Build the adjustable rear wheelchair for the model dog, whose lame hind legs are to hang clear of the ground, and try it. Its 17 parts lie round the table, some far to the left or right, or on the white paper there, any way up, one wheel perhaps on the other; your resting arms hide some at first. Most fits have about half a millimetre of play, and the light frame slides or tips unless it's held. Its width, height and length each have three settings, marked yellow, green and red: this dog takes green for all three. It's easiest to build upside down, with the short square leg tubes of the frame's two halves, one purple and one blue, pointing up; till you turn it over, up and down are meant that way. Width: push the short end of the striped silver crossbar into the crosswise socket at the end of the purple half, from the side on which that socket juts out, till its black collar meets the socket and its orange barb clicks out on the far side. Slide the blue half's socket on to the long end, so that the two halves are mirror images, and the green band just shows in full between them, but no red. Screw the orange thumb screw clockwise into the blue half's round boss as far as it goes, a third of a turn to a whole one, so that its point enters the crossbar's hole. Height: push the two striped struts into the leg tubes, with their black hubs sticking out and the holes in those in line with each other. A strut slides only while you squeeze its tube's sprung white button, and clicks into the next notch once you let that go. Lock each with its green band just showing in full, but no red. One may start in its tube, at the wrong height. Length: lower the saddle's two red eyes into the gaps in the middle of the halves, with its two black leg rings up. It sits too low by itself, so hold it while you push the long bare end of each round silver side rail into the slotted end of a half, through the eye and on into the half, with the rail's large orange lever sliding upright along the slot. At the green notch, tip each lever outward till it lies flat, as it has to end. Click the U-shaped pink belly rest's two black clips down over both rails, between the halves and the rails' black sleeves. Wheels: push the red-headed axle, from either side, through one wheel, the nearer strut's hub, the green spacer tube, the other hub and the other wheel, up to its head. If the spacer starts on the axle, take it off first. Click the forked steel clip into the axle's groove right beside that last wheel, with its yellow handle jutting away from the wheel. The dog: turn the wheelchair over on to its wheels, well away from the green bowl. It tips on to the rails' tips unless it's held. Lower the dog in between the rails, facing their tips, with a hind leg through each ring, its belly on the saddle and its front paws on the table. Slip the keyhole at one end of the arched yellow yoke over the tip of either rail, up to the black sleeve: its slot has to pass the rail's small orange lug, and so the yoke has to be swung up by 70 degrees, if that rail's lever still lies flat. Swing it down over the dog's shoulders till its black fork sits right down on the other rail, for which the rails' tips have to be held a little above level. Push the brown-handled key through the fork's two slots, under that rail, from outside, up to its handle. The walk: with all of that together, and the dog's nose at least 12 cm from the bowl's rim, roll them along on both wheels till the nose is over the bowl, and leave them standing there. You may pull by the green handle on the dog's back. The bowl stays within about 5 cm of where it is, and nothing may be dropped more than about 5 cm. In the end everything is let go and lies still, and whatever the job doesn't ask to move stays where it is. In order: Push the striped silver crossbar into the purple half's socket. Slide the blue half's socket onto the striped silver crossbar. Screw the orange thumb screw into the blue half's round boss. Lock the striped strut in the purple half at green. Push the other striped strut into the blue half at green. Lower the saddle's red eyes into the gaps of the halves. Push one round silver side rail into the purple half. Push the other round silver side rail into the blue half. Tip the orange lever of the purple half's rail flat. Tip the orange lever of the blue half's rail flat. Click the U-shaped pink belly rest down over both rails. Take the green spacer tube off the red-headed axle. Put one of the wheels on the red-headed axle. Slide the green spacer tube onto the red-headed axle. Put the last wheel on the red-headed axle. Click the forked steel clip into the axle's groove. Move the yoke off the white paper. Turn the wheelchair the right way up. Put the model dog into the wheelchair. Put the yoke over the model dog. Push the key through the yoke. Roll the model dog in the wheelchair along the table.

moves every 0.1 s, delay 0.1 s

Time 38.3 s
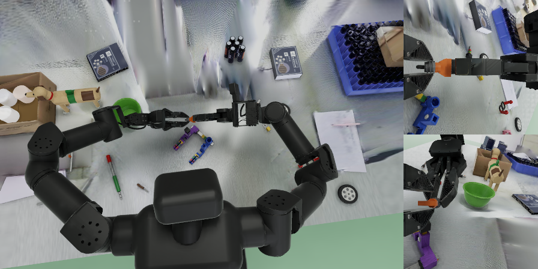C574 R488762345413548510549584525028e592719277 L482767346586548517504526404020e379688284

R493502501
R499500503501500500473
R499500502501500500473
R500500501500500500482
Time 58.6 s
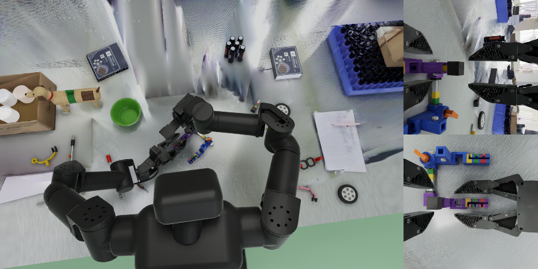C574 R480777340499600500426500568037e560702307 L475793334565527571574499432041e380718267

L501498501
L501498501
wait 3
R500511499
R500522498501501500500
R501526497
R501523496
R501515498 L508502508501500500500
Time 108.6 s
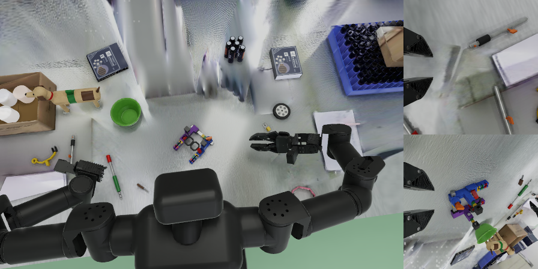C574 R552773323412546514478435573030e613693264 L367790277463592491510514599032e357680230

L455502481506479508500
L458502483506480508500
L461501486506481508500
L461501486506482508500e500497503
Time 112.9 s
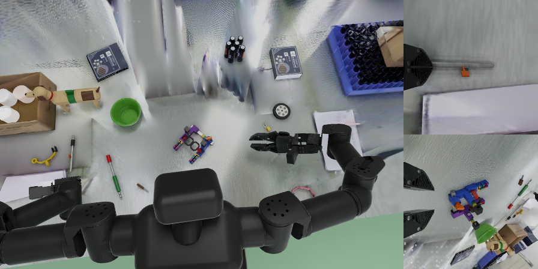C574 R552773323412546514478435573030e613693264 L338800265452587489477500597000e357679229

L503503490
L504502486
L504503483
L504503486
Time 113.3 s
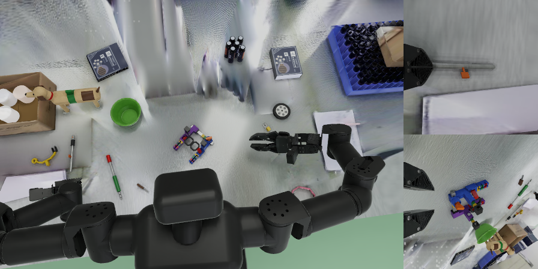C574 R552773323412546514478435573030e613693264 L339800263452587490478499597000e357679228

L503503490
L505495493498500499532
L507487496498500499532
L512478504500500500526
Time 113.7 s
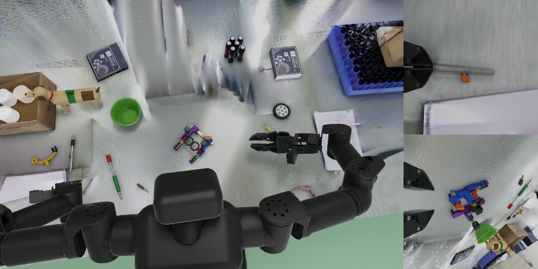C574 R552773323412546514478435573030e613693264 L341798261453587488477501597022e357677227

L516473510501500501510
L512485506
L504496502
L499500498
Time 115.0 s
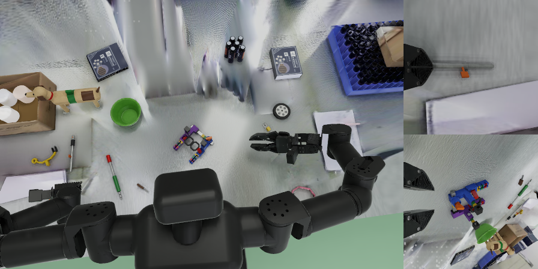C574 R552773323412546514478435573030e613693264 L339800262452587492485501599000e357677227

L501504499
L501504494
L502504490
L503503486
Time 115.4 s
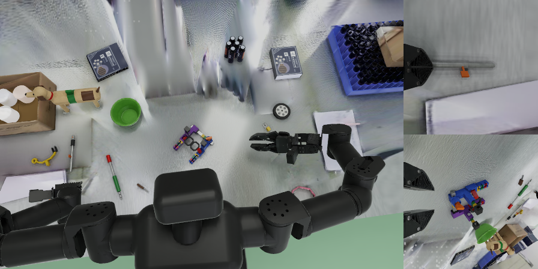C574 R552773323412546514478435573030e613693264 L339800262451587493485499599000e357677227

L504503482
L504504483
L504504488497499499500
L506496492498499499532
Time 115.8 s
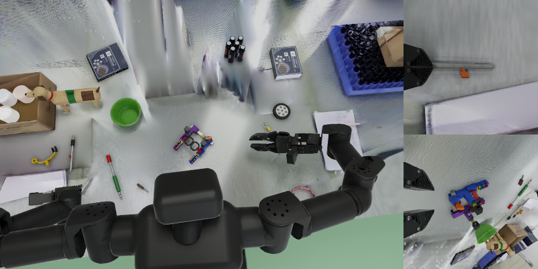C574 R552773323412546514478435573030e613693264 L339800260451587494485498599000e358676226

L508488494498499499532
L512478502499500499526
L516473509500500500510
L512483507
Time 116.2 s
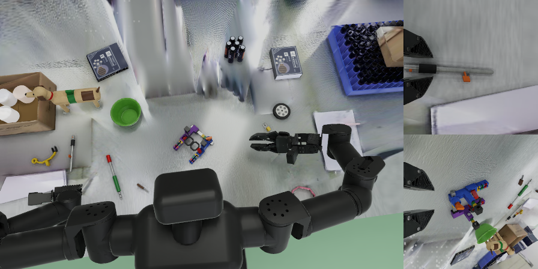C574 R552773323412546514478435573030e613693264 L344793259452587491484501599031e358673224

L505496503
hold
hold
hold
L494508498500502500469
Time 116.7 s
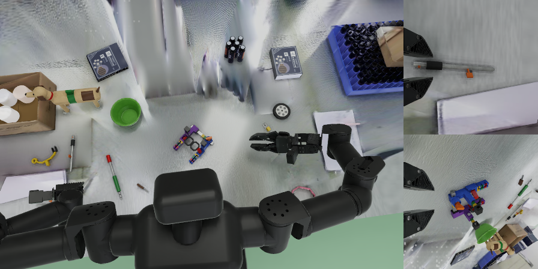C574 R552773323412546514478435573030e613693264 L345792260452587492484501599032e358672224

L488517497500503500469
L486521494499504500478
L487521495500504500500
L492514496
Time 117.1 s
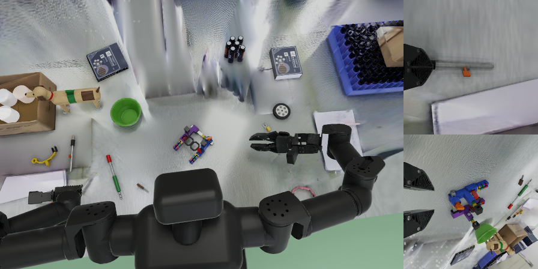C574 R552773323412546514478435573030e613693264 L340799260452587495490500599000e358674225

L498507497
L501505500
L501505500
L501504495
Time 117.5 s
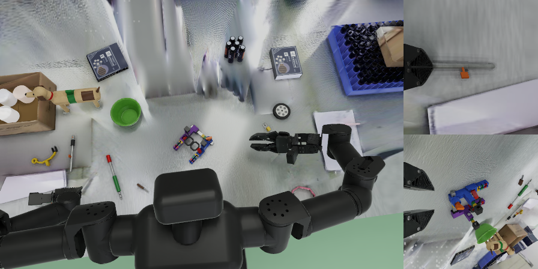C574 R552773323412546514478435573030e613693264 L339800259451587495490500599000e358675225

L502504490
L502504486
L503504482
L503504483497499499500
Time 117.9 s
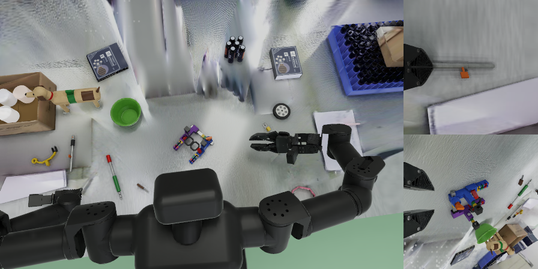C574 R552773323412546514478435573030e613693264 L339800259451587498491497600000e358675225

L503504485496499499500
L506496490497499499532
L509488493498499499532
L514478503500500499526
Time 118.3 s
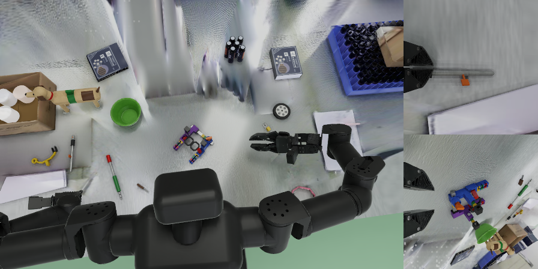C574 R552773323412546514478435573030e613693264 L341798255451587495490501599022e358673224

L517472509500500500510
L512483507
L505496503
hold
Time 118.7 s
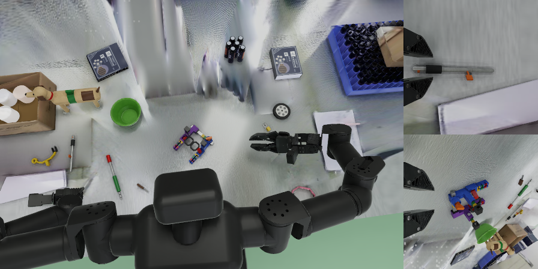C574 R552773323412546514478435573030e613693264 L345792257451587495490500599032e358670222

hold
hold
L495508501500501499469
L489517502500502499469
L484520503500502500478
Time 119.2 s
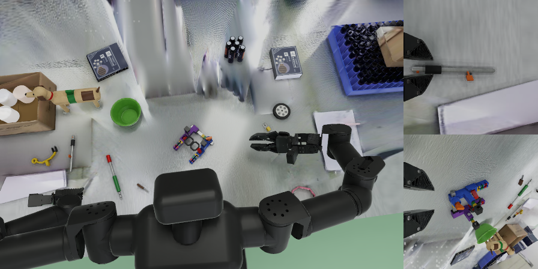C574 R552773323412546514478435573030e613693264 L343795257452588495491501600004e358671223

L485520504
L491513503
L497507502
L500505501
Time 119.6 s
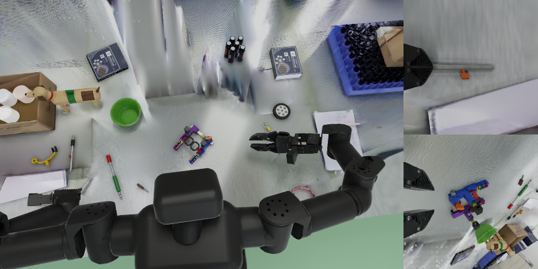C574 R552773323412546514478435573030e613693264 L339800258452587495492501600000e358674225

L500505501
L501505498
L501504495
L502504492
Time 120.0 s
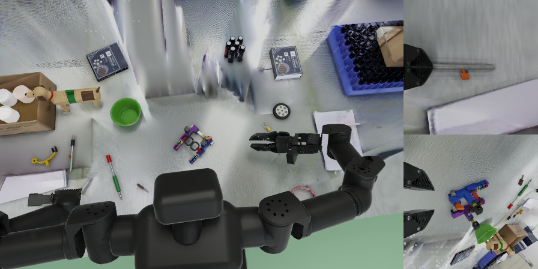C574 R552773323412546514478435573030e613693264 L339800258451587496492500600000e358674225

L502504489
L502504487
L503504484
L503504484
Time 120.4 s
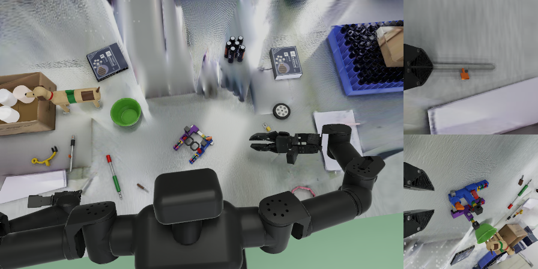C574 R552773323412546514478435573030e613693264 L339800258451587499493497600000e358674224

L503504485497499499500
L505496490498500499532
L508488492498500499532
L513478502499500499526
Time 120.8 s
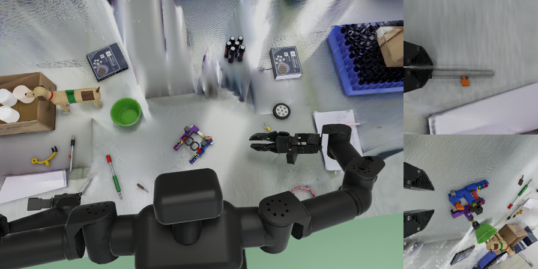C574 R552773323412546514478435573030e613693264 L340798254452587496493500600022e358672223

L518472510500500500510
L512483508
L505496503
hold
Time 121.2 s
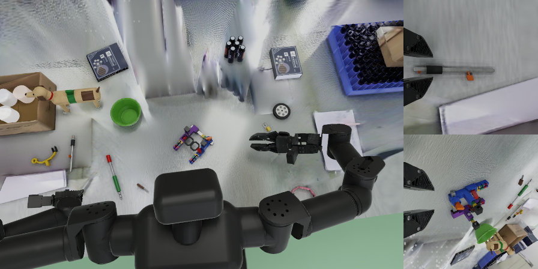C574 R552773323412546514478435573031e613693264 L345792256452587496493500600032e358668222

hold
hold
L494508501500500500469
L488516503500501500469
L485521505500502500478
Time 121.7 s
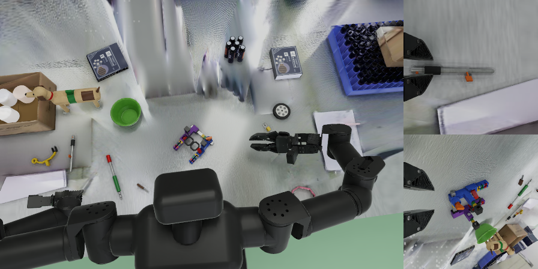C574 R552773323412546514478435573031e613693264 L343795256452587496493501600005e358670222

L485521505
L491514503
L497507502
L501505502
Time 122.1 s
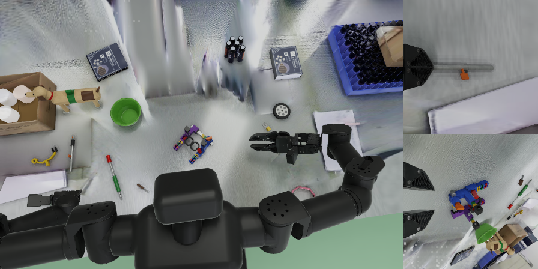C574 R552773323412546514478435573031e613693264 L339800257451587497494501600000e358674224

L501506502
L501505498
L502505495
L502505492
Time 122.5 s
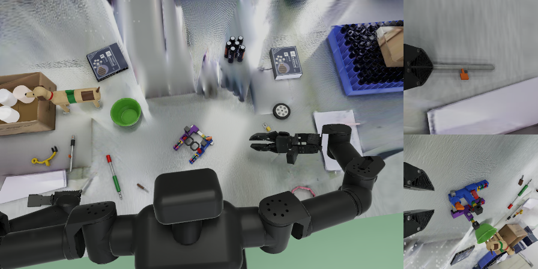C574 R552773323412546514478435573031e613693264 L338800257451587497494500600000e358674224

L502505489
L503505487
L503505484
L503505484
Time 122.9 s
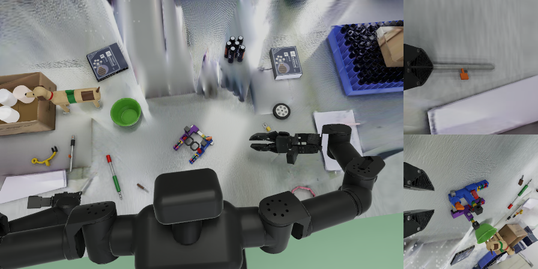C574 R552773323412546514478435573031e613693264 L338800257450587500496497600000e358673224

L503505485497499499500
L505496486497499499532
L508488488497499498532
L514478502499500499526
